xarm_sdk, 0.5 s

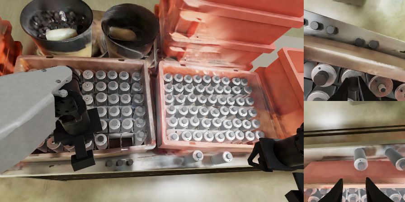R 397 -233 177, -7 1 -100, 16 99 0, 31. L 515 210 98, -22 -5 -98, -20 98 0, 14. Camera 392 141 602, 40 -24 -88, -14 -97 20
right.set_servo_cartesian([396.9, -233.1, 177.1, -179.8, -3.8, 170.7])
right.set_gripper_position(292)
left.set_servo_cartesian([515.4, 209.7, 98.0, -179.7, -12.7, -168.5])
left.set_gripper_position(128)

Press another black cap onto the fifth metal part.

right.set_servo_cartesian([397.1, -233.1, 177.2, -179.8, -3.8, 170.7])
right.set_gripper_position(303)
left.set_servo_cartesian([516.2, 209.2, 96.7, -179.9, -13.1, -168.4])
left.set_gripper_position(64)
